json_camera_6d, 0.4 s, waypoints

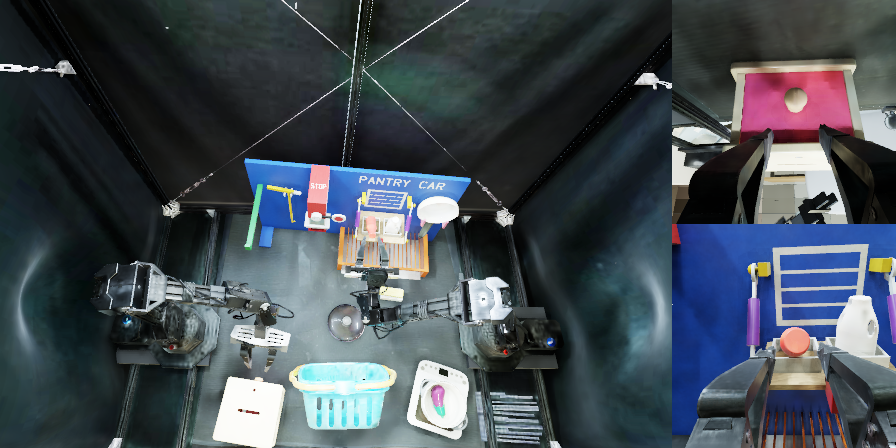R 103 47 1121, 3 -97 26, 100 4 3, 32. L -212 389 1067, -12 87 48, 99 15 -1, 35. Camera 1244, 5 -44 -89
{"right": {"position": [0.103, 0.047, 1.121], "rotation": [0.040, -0.256, -0.966, 0.999, 0.042, 0.031], "gripper": 0.032}, "left": {"position": [-0.212, 0.389, 1.067], "rotation": [0.082, -0.469, 0.879, 0.989, 0.148, -0.013], "gripper": 0.035}}

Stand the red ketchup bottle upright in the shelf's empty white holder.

{"right": {"position": [0.103, 0.032, 1.125], "rotation": [0.036, -0.255, -0.966, 0.999, 0.041, 0.026], "gripper": 0.032}, "left": {"position": [-0.212, 0.389, 1.067], "rotation": [0.083, -0.468, 0.880, 0.989, 0.150, -0.013], "gripper": 0.037}}
